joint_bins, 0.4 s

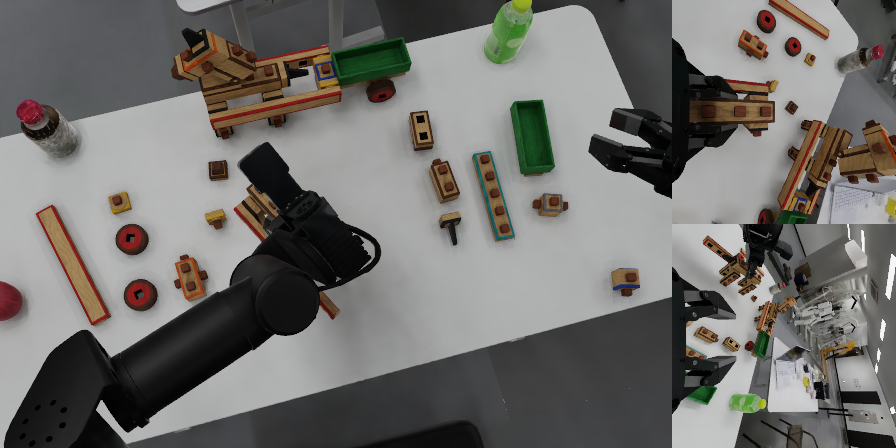R joints 27 -68 -23 -109 -72 24 26, 474 -368 316, 72 59 -37, 55 -81 -21, 49. L joints -60 23 -87 -90 121 -11 86, 520 54 152, 46 23 -86, 47 -88 2, 31. Camera 239 46 1045, 27 -7 -96, -25 -97 0

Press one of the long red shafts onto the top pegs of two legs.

128 128 128 128 128 128 128 118 121 122 112 139 137 117 121 0
